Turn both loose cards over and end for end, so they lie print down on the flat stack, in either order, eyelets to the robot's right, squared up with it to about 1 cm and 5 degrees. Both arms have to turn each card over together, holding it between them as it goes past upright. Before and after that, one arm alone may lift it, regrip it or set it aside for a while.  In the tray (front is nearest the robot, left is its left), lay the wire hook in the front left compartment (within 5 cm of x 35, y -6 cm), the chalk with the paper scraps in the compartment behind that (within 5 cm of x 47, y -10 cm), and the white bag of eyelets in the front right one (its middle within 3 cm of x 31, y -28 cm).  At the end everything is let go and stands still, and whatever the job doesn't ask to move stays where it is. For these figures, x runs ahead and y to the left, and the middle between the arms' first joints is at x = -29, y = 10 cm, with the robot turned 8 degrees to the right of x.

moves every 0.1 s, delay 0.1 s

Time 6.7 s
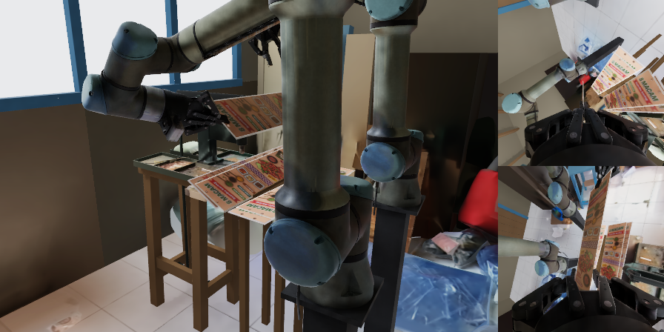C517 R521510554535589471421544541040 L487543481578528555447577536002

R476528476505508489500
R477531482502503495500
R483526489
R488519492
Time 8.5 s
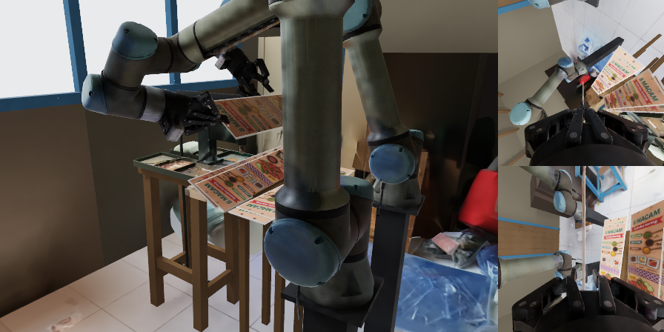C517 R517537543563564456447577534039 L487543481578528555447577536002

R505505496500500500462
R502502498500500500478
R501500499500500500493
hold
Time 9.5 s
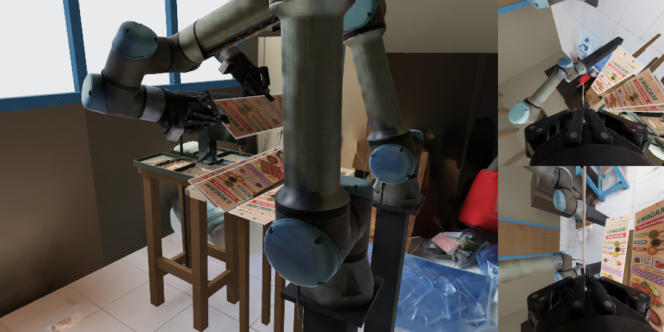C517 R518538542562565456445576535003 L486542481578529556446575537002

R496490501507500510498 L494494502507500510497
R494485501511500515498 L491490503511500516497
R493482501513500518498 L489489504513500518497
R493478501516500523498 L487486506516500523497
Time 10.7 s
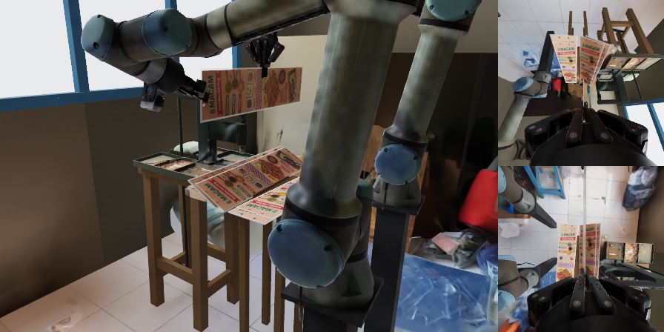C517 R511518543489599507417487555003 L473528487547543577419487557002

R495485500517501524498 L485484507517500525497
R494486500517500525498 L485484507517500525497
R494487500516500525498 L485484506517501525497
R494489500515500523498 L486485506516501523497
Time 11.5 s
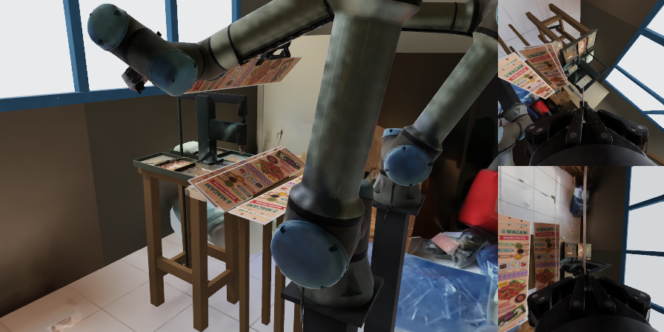C517 R507509544440569540442428539003 L463517491526531592444427540002

R498498500504500506498 L496498501504500506497
L498500500502500503497
hold
hold
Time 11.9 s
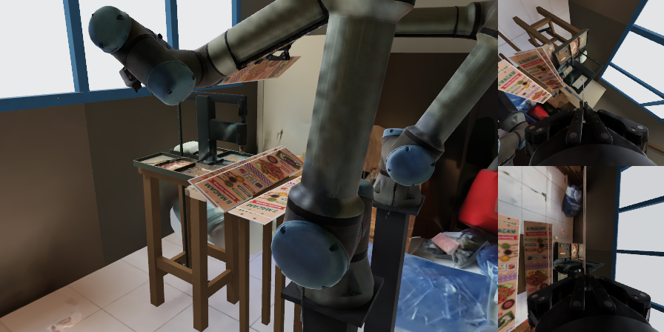C517 R506509544437565543446424536003 L462516491524529593449423537002

hold
hold
L500501500500500499537
L500500500500500499537
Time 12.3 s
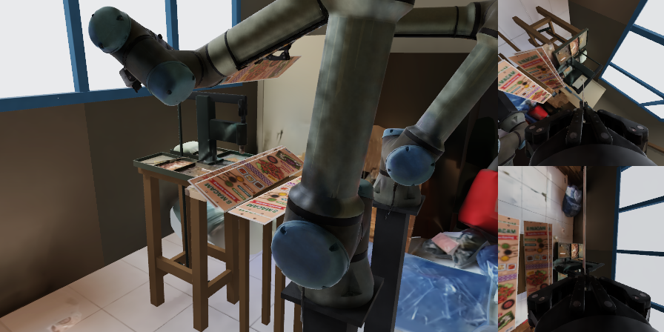C517 R506509544437565543446424536003 L462516491524529593448423537002

L495499495500500500537
L490499490500500500525
L478497478499500500513
L471496470498500498500
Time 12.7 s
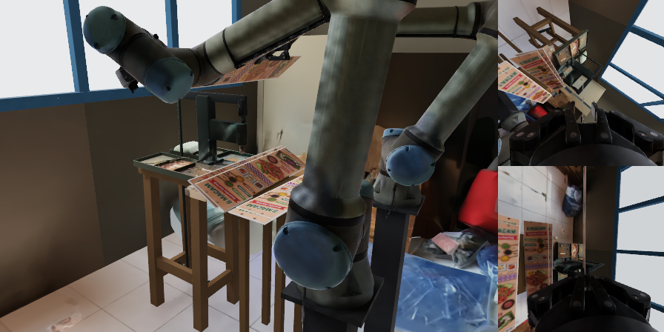C517 R506509544437565542446424536003 L459516488525529592448424538039

R499500502500499500498 L473495465493499493500
R498499503500497500498 L482496467488498487500
R496498506500493501498 L493497472484497483500
R494496507500490501498 L498497476483497483500
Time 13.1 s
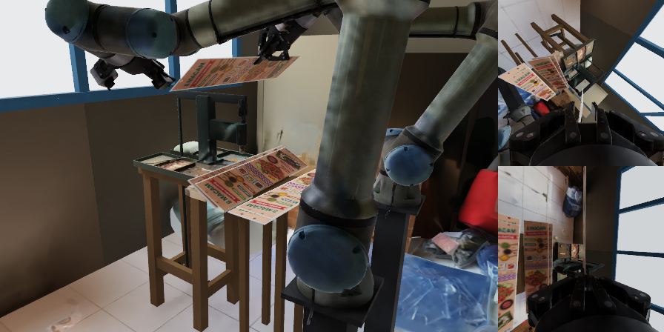C517 R505509545435565540445424534003 L451514476527537589437437546039

R491494511500485500498 L502499480483497482500
R489493512500482500498 L503498481483497482500
R488492515500477500498 L505498482483497482500
R487492516500474501498 L506498483483497482500
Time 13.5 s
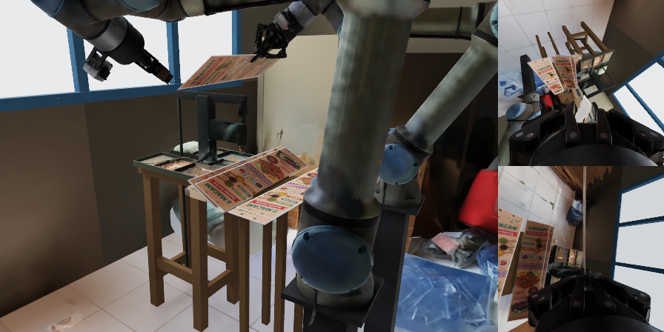C517 R502507549428565525439424521003 L452514469534549580424464554039

R485491518500469500498 L507498485484496482500
R484491519500466500498 L507498487484495481500
R484492518500465500498 L508497489485494481500
R486493516500464501498 L509496491485494481500
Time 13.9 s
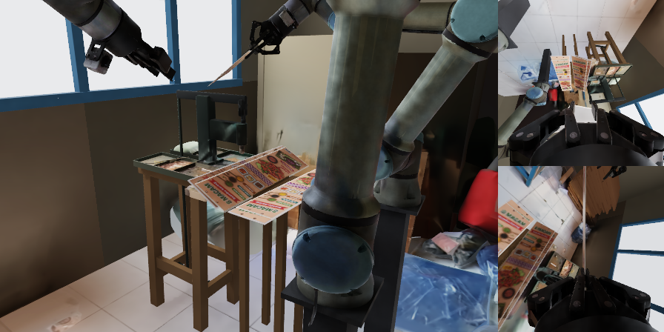C517 R496504556424565493435424495003 L455513464542555572416494554039

R488494513500464501498 L511496494486493481500
R489495512500464501498 L512495495486492481500
R491497509500464500498 L513495498487491481500
R492499507500464500498 L514495500487490481500
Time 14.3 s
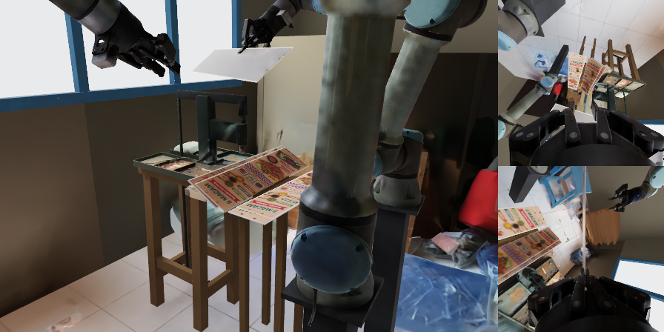C517 R492503560435564460445423467003 L459512462549556566413524544039

R494500503501464500498 L515495502488489481500
R496501501500464501498 L516494502488489481500
R499503498500464500498 L518495505488489481500
R501504496500464500498 L520498507488489481500
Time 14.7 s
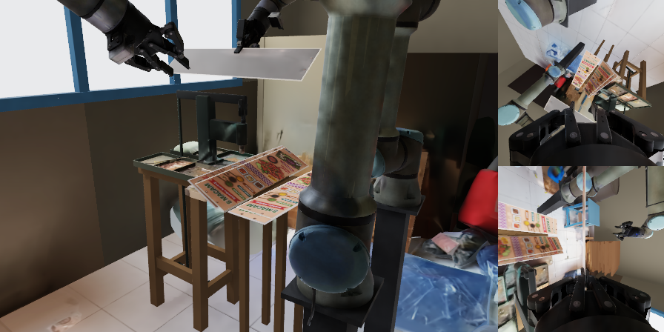C517 R490503561459564435466423446003 L464510462554554565418550526039

R503506492500464500498 L523506514491492487500
R505506490500463500498 L524513520495495492500
R508507487500463500498 L518513519498498498500
R511508485500463500498 L512509513
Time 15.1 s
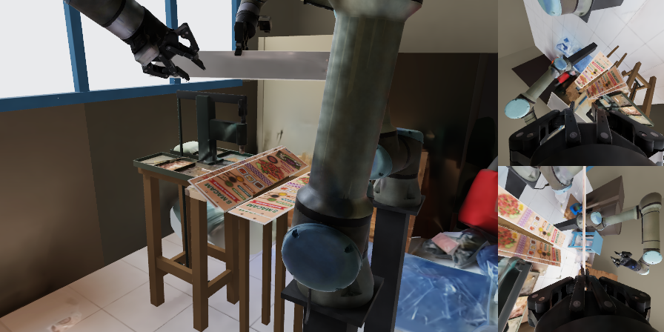C517 R492505558493564424494424436003 L472514469555553565423562515039

R515510482500464500498 L505504506
R517511480500464500498 L503501503
R520512477500464500498
R522513476500464500498
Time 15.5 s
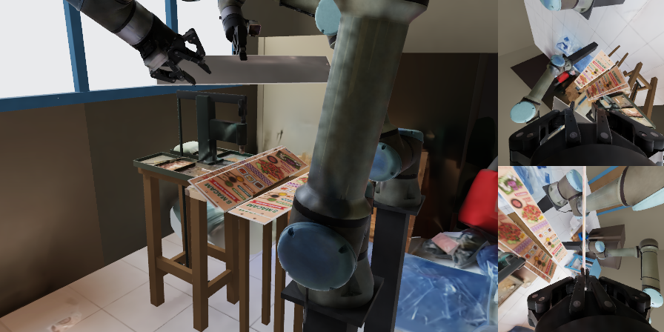C517 R498509551528564429523424440003 L474515470555553565423562514039

R523513475500467500498
R523512476500470500498
R522511478500475499498
R521509480500478500498
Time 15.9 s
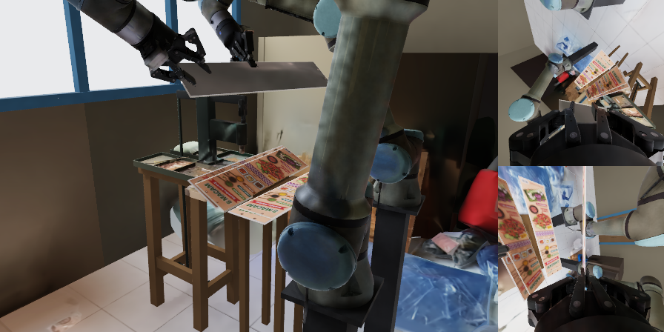C517 R506514542553564445544423454003 L474515470555553565423562514039

R517507484500483500498
R515506486500486500498
R510504491500491500498
R507502493500494500498
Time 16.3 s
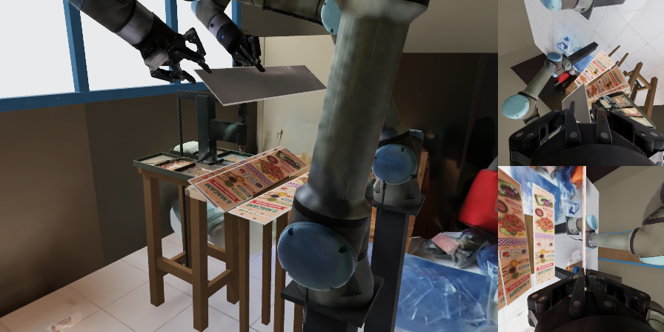C517 R512516537563564455552423463003 L474515470555553565423562514039

R503500497
R502500498
hold
hold
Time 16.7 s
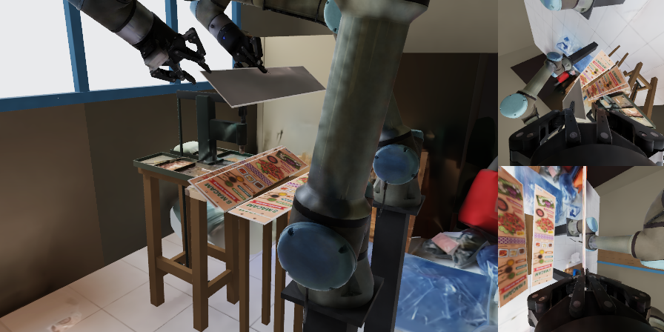C517 R512517537564564457553423464003 L474515470555553565423562514039

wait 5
L501502500501502498500
L502503501502503496500
L504508504504507491500
L505511506505509488500
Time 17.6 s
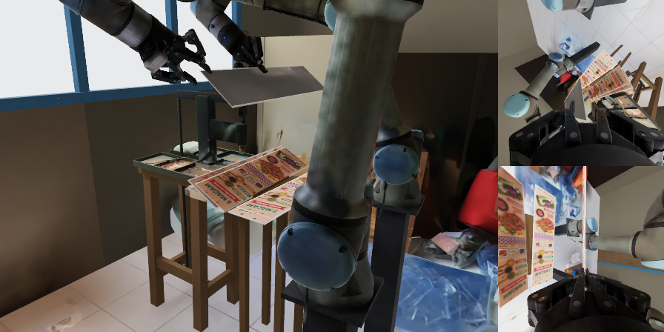C517 R513517537564564457553423464003 L475515470560549564427565518039

L508514509507512484500
L510515511508512483500
L516515515506509487500
L520514517504506492500
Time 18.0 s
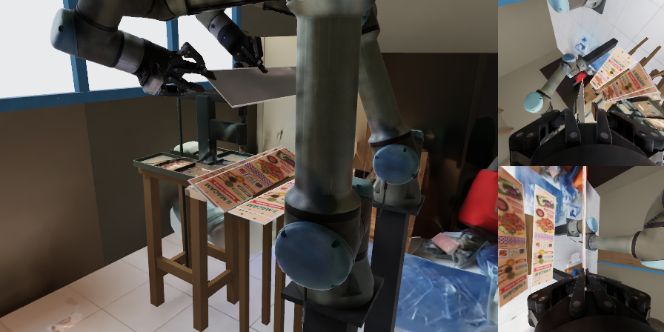C517 R513517537564564457553423464003 L478520474576530557445576534039

L519510514501502497460
L514506510501501499460
L507503504500500500461
L503502502500500500476
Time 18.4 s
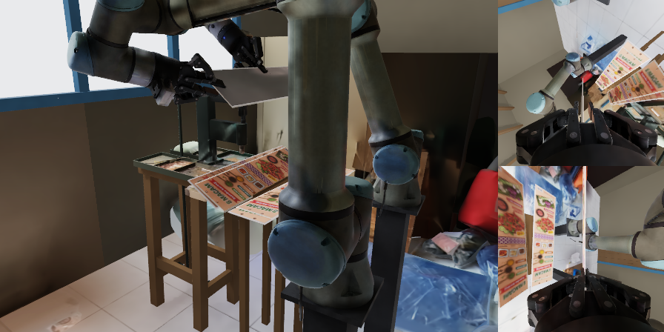C517 R513517537564564457553423464003 L484523479578527556447577536009

L500501500500500500491
hold
hold
hold
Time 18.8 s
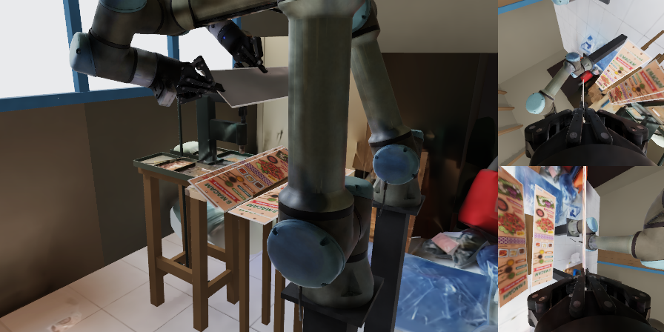C517 R513517537564564457553423464003 L484523479578527556447577536002

R499499500500500500538
R499499501500500500538
R495495503500500500537
R491492506500500500523
